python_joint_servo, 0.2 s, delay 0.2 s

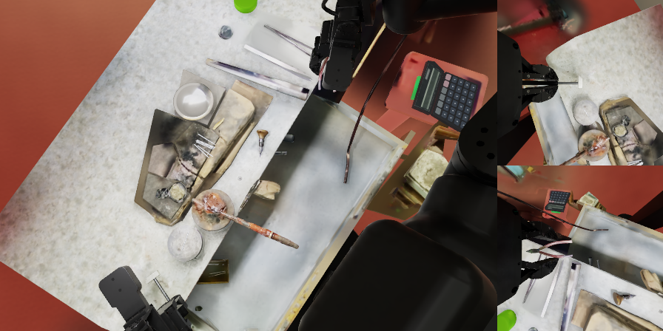R joints -72 -105 91 -129 8 4 71, 255 -436 55, -5 -2 -100, 93 36 -5, 43. L joints -68 71 -77 -134 149 49 76, 281 200 73, 13 -5 -99, -38 -92 0, 12. Camera 212 8 875, 10 -17 -98, -86 -51 0
right.servo_j([-1.263, -1.838, 1.586, -2.249, 0.142, 0.074, 1.245])
right.gripper.move(0.043)
left.servo_j([-1.180, 1.238, -1.345, -2.333, 2.592, 0.851, 1.331])
left.gripper.move(0.012)

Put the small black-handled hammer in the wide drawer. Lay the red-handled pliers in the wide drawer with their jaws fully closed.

right.servo_j([-1.160, -1.915, 1.671, -2.437, 0.226, 0.205, 1.115])
right.gripper.move(0.000)
left.servo_j([-1.157, 1.341, -1.463, -2.559, 2.489, 0.684, 1.322])
left.gripper.move(0.000)
